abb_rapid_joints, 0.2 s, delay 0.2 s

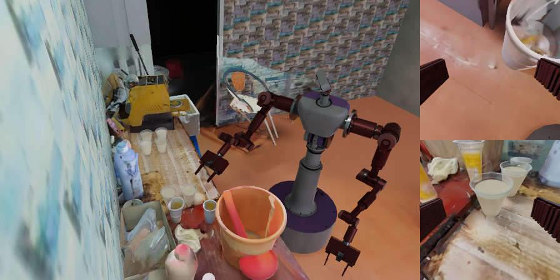R joints 132 -73 -84 -100 15 62 1, 720 -419 128, 91 -6 -42, -7 -100 0, 92. L joints 74 89 -77 -82 9 46 -17, 522 393 -263, 58 -1 -81, -1 -100 1, 92. Base. Head -55 40. Camera 1664 387 1240, -65 -51 -56, -62 78 0
T_ROB_R: MoveAbsJ [132.4,-73.4,-84.2,-100.5,14.7,61.6,0.7], vmax, fine, tool0;
T_ROB_R: g_MoveTo 91.7;
T_ROB_L: MoveAbsJ [74.5,89.0,-77.0,-82.3,8.9,45.6,-17.0], vmax, fine, tool0;
T_ROB_L: g_MoveTo 92.0;
Set_base [0.0,0.0,0.0];
Set_head [-55.3,40.1];

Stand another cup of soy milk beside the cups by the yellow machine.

T_ROB_R: MoveAbsJ [132.8,-73.4,-84.3,-99.1,14.7,60.6,0.7], vmax, fine, tool0;
Set_head [-55.2,40.1];
